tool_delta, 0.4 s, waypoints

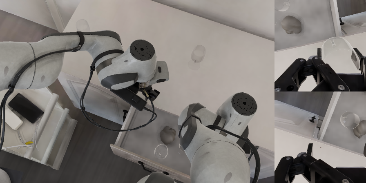R 283 1102 256, 0 100 1, -100 0 5, 87. L 15 1083 399, 0 100 -1, -81 0 59, 56. Camera 1213, 0 94 35, 100 0 0

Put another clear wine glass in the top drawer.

R518423446499501504501 L531453522500499498460
